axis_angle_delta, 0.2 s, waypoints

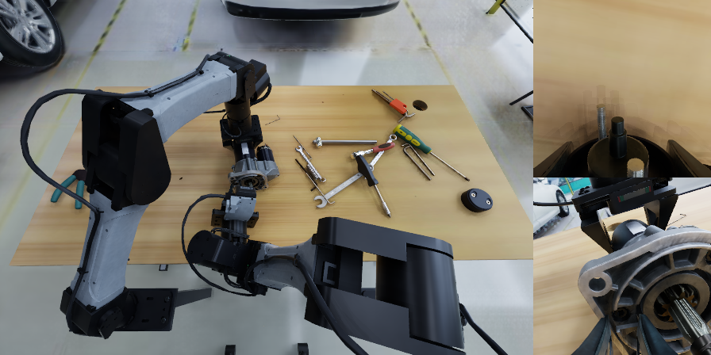R 262 80 55, 98 5 -17, 1 -97 -26, 19. L 412 70 28, 0 1 -100, 19 -98 -1, 59. Camera 55 5 547, 44 -1 -90, 0 -100 1

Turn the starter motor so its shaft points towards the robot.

right position: 0.6 0.2 0.6; rotation: 0.96 -0.20 -0.22 2.2; gripper: 1.8
left position: 0.0 0.0 0.0; rotation: -0.20 -0.98 -0.05 0.6; gripper: 1.8
